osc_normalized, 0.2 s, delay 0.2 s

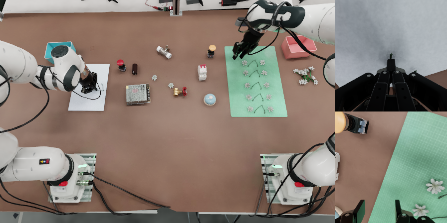R 570 -325 109, -23 26 -94, 30 -90 -32, 46. L 432 460 27, 1 -3 -100, 92 -39 2, 3. Camera -53 25 1032, 33 3 -94, 0 -100 -3

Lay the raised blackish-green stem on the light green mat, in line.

[-0.051, 0.235, 0.139, 0.249, 0.158, -0.176, -0.05, 0.055, -0.190, 0.127, -0.189, -0.020, -0.312, 1.00]
